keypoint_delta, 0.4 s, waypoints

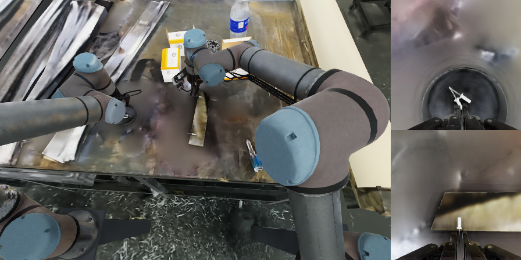R -20 729 541, -2 100 0, -17 0 -98, 10. L -360 740 453, 0 100 0, -70 0 -71, 4. Camera 757, -3 90 44, 100 3 0

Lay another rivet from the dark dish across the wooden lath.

R525461499497500506502500496 L512456496502499505498499496
